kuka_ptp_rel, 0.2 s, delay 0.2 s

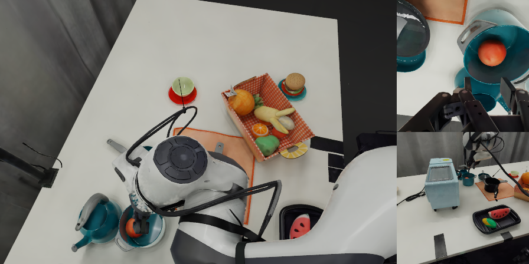R joints 13 58 -18 -66 24 143 -14, 856 24 143, 36 2 -93, -7 100 0, 42. Camera 703 135 775, 3 -46 -89, -100 -6 0

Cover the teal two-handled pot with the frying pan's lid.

PTP_REL {A1 -1.06, A2 2.70, A3 -2.38, A4 1.57, A5 0.05, A6 0.07, A7 8.38}
GRIP(41.5)
